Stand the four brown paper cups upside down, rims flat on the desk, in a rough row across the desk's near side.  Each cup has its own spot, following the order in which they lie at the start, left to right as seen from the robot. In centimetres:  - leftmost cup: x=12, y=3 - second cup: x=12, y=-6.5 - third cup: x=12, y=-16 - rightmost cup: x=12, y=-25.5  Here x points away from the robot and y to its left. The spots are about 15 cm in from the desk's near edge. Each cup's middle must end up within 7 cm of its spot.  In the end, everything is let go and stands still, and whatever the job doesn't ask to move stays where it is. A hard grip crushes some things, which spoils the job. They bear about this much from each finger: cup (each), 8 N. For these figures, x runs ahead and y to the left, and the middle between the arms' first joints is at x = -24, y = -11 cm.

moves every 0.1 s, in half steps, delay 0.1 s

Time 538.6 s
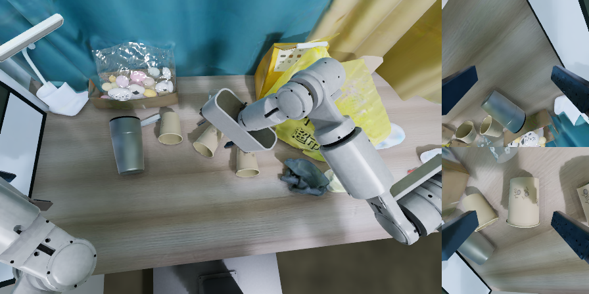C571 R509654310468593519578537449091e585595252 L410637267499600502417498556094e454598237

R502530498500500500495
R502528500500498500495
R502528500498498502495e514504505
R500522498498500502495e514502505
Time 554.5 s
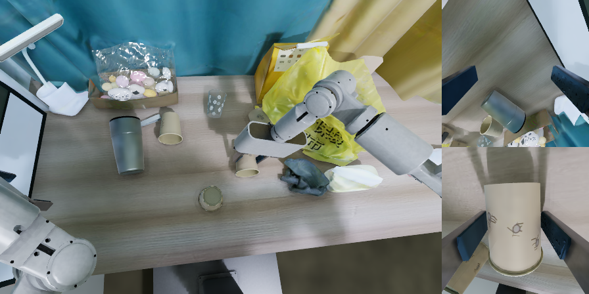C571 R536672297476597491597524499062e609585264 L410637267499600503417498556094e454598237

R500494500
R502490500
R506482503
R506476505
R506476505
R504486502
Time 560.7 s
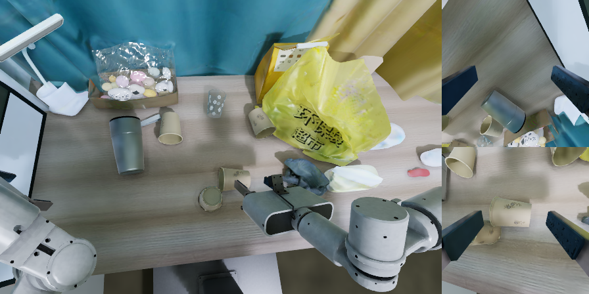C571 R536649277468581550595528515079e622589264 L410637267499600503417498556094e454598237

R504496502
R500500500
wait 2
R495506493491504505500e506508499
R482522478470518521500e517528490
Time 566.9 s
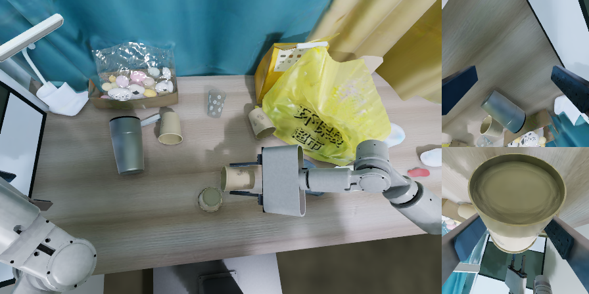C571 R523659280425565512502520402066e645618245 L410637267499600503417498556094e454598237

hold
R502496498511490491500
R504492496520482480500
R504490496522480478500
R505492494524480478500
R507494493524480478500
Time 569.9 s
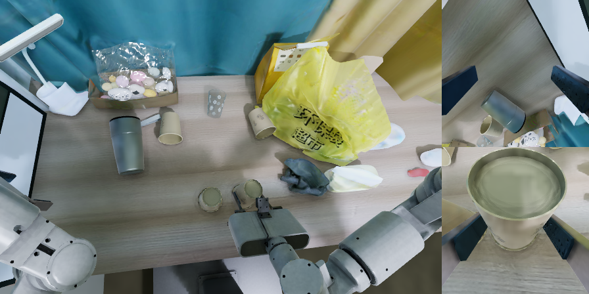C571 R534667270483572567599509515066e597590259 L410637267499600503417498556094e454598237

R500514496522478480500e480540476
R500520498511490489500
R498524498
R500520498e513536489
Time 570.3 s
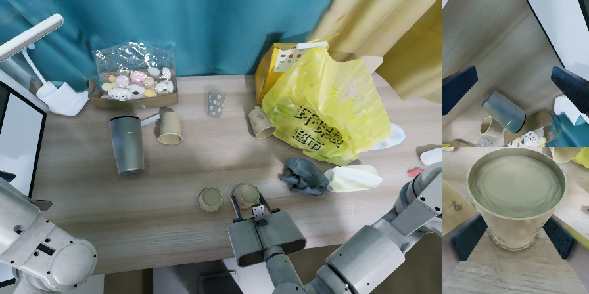C571 R535670270484567573597498524066e594595256 L410637267499600503417498556094e454598237

R500510498e519536490
R502506498
R500504500
hold
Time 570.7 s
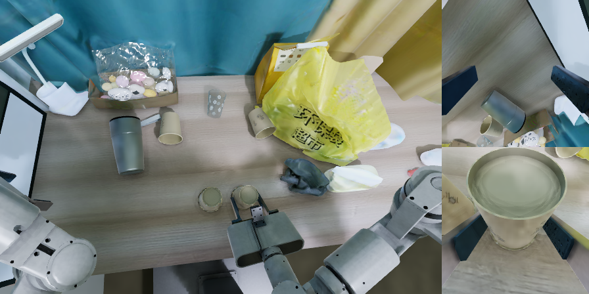C571 R534672269483567573597497524066e596600254 L410637267499600503417498556094e454598237

R500502500500500500513e513520493
R500502500500500500513e513520493
R502502500500502502505
hold
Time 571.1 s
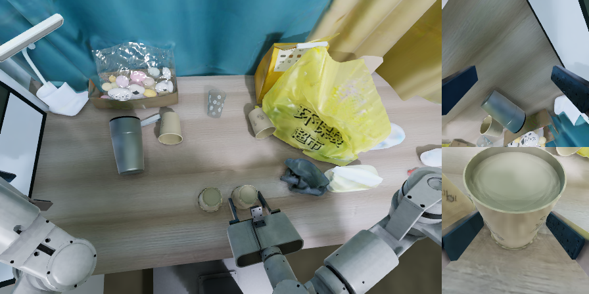C571 R535673269484567572597498524079e597603253 L410637267499600503417498556094e454598237

hold
hold
R499492506486500497500
R497482512470502495500
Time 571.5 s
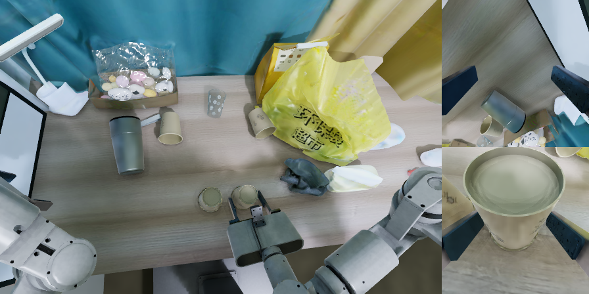C571 R534673269484569571597498524079e598602254 L410637267499600503417498556094e454598237

R499484514478502498500
R499484514478502496500
R499482514470502495500e525482515
R499484512478504498500e519494508
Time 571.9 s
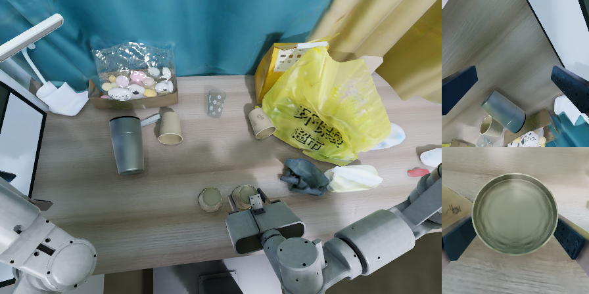C571 R534669272487582556597498524079e602595259 L410637267499600503417498556094e454598237

R501486512478504496500
R497482514470502495500
R499486512478502498500
R499494506492502499500
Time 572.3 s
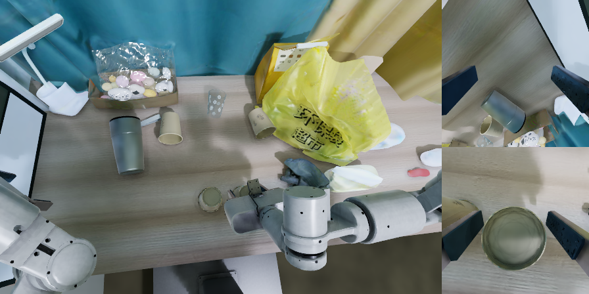C571 R533666274491591540597500523079e605592261 L410637267499600503417498556094e454598237

hold
hold
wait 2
R500490540504508504500e506500501
R505466629511524509500e515496506
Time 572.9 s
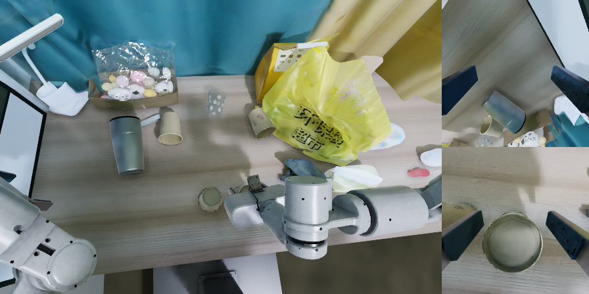C571 R533664278491592539598501520079e607591261 L410637267499600503417498556094e454598237

R526452690513534509500e521494508
R536462651509528507500e517494506
R522486561504514502500e508498503
R503498510
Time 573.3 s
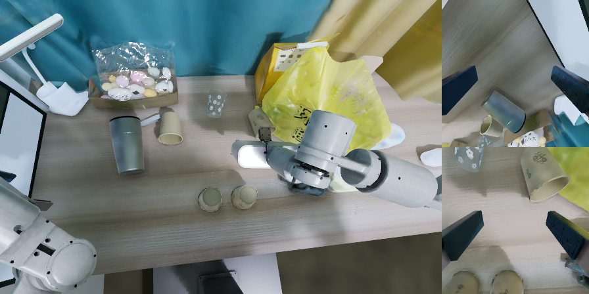C571 R538657307495588547600505502079e610590262 L410637267499600503417498556094e454598237

hold
hold
hold
R500504498498494496500e498494502
R503516494496482483500e485474505
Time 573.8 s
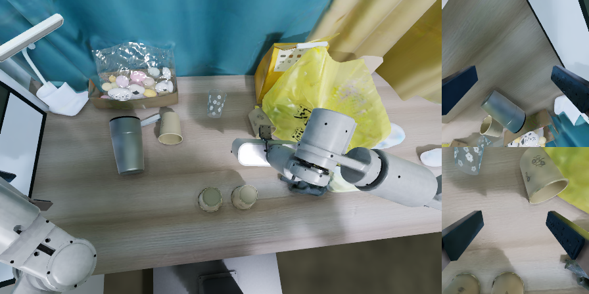C571 R538658307495589546600503503079e608588263 L410637267499600503417498556094e454598237

R511524495493472471500e471448507
R521516510494466465500e463428508
R532500536496468461500e457416504
R538478560500474464500e454412497
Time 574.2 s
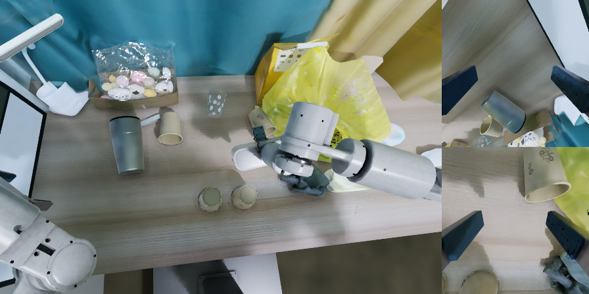C571 R542662308506591541595482525079e603578264 L410637267499600503417498556094e454598237

R534454574505480472500e462418494
R527446571508486483500e473434493
R513460548507492491500e485458494
R504482519e490486497
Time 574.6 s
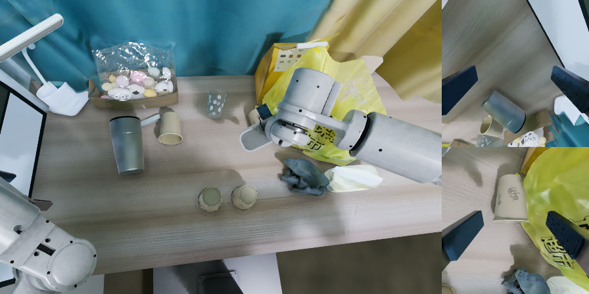C571 R549653322517587546586464537079e596563263 L410637267499600503417498556094e454598237

hold
hold
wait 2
R498512498498500500500
R496522498
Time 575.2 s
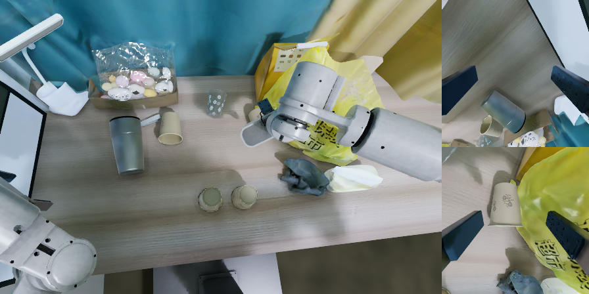C571 R549652323517587547585463537079e595561262 L410637267499600503417498556094e454598237

R496522496498502498500
R498518496
R496518498
R496516498e496526498
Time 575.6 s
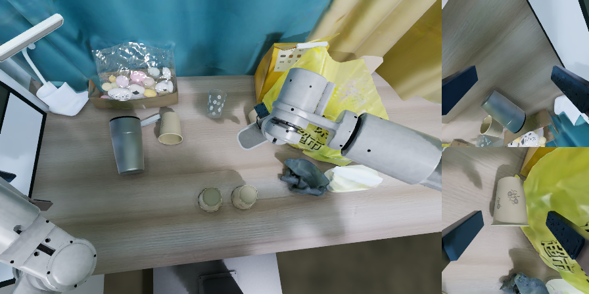C571 R548657323519587545585463537079e593565262 L410637267499600503417498556094e454598237

R498514498498500498500e496526498
R498514498
R498512498
R498510498
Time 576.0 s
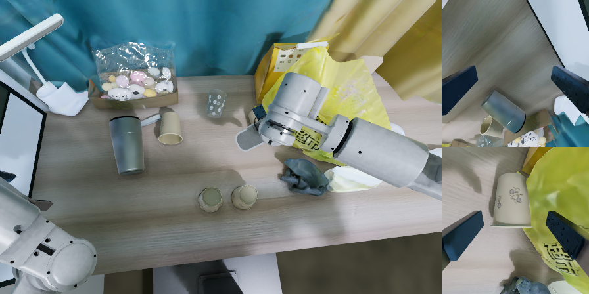C571 R548660322520587545584462537079e592569261 L410637267499600503417498556094e454598237

R500510498
R498508500
R498504500
R500504500e502518498
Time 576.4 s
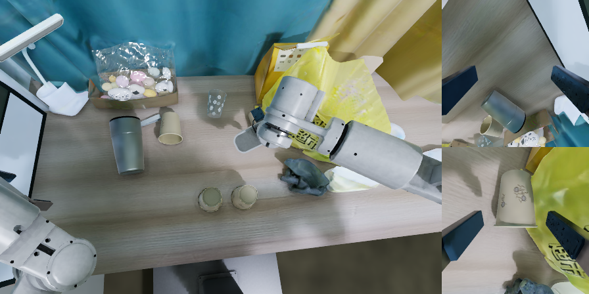C571 R548661322520587545585462537079e591570261 L410637267499600503417498556094e454598237

R502506500e504522500
R504508500
R504506500
R502504500
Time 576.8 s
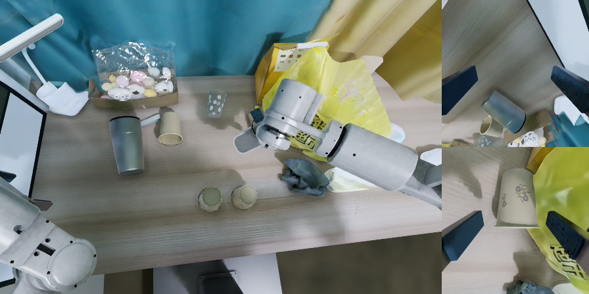C571 R548663322520587545584462537079e592573261 L410637267499600503417498556094e454598237

R502504500
R502504500
R504504500
R502504500e502518498
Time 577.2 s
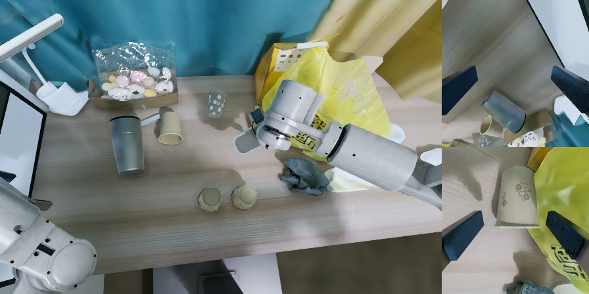C571 R548663322519587545584462538079e592573261 L410637267499600503417498556094e454598237

R502504500e502520498
R504506500
R504504500
R502504500
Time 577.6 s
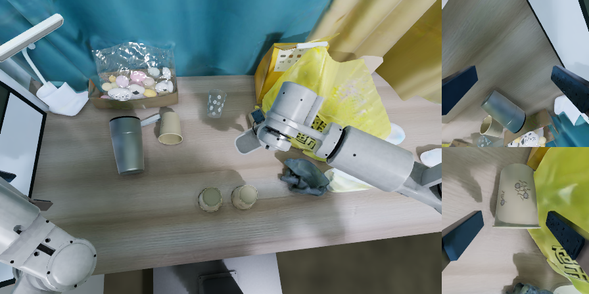C571 R549664322520587545584462537079e593576261 L410637267499600503417498556094e454598237

R502504500
hold
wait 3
R506510503498502500500
R512522505
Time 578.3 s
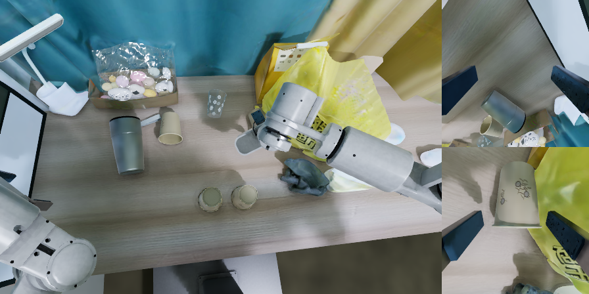C571 R549666322520587544585462537079e594577261 L410637267499600503417498556094e454598237

R512522505500502500500
R508518503
R508518501
R506512501
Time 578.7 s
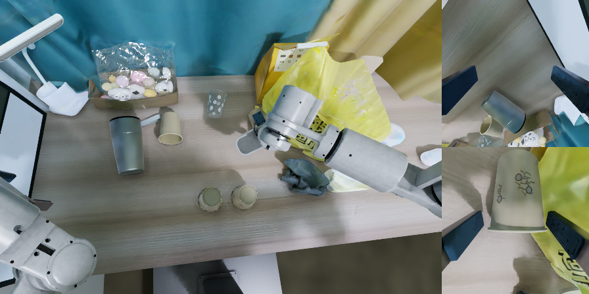C571 R551669323520588544585462537079e594579261 L410637267499600503417498556094e454598237

R502506500
R502502500500500500495e500514498
R502500500500500500495e500512498
R502502500500502498495
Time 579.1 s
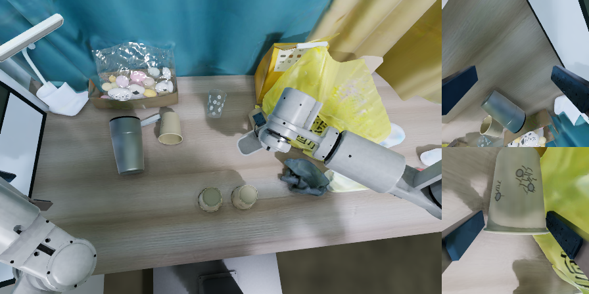C571 R551671323520587544585462537076e595580261 L410637267499600503417498556094e454598237

R500502500500500498495
R500500500500500500495
hold
hold
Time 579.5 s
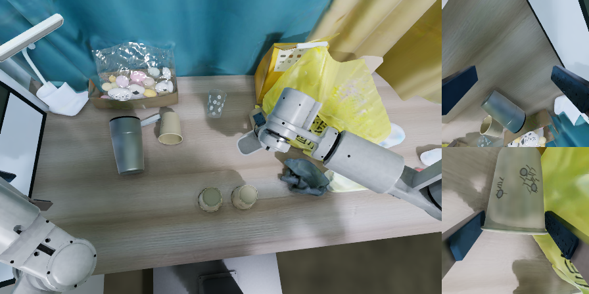C571 R551671323520587544585462536071e594581260 L410637267499600503417498556094e454598237

hold
R499496494
R499492488
R500494482
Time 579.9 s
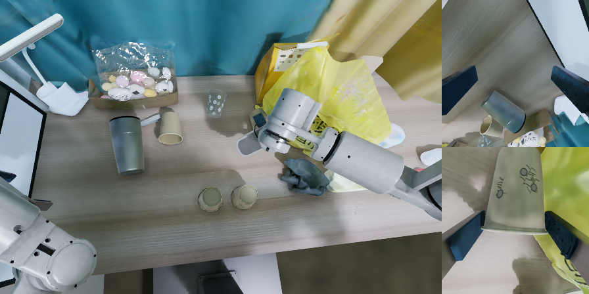C571 R551671321521587544585462536071e595581261 L410637267499600503417498556094e454598237

R501498476
R501500474
R501500474
R500498478e514514501
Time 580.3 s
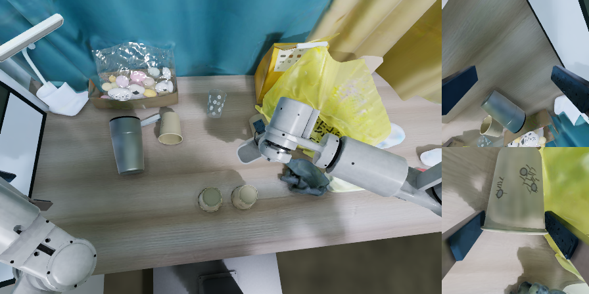C571 R551670316520587544585462536071e597581261 L410637267499600503417498556094e454598237

R501504486e510518499
R501512490
R501506494500500500510
R500502498500500500510
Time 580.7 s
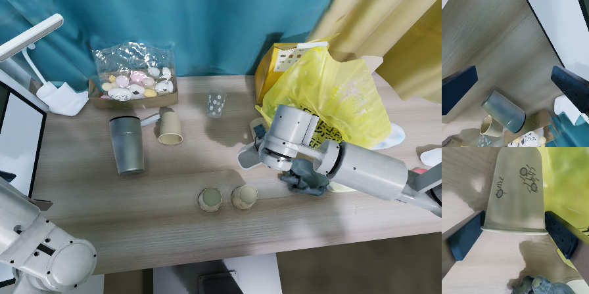C571 R551671314521587544585462536074e598583261 L410637267499600503417498556094e454598237

hold
hold
hold
hold
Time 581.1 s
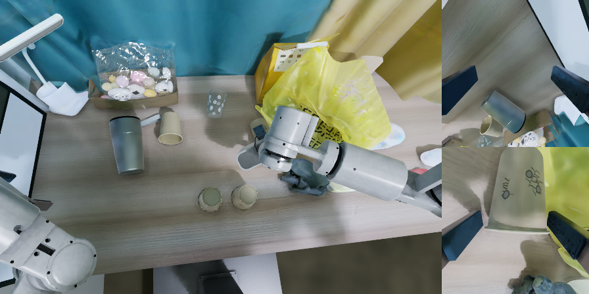C571 R551671314520587544585462536081e598583261 L410637267499600503417498556094e454598237

R495502512497500506500
R492504519493502509500
R497502514495502506500
R495502512495500506495
R492502515495500506495
